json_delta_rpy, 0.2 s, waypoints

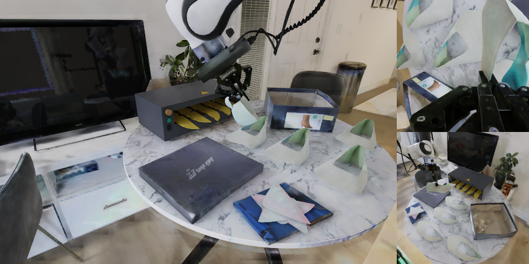R 552 104 236, -32 -50 -80, 57 58 -59, 5. Camera 144 627 445, 69 -56 -45, -64 -77 -2

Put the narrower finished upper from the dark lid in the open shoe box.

{"arm": {"position": {"x": -5.3, "y": -39.0, "z": 1.9}, "rotation": {"roll": 1.5, "pitch": -1.3, "yaw": 2.6}, "grip": 0.00}}
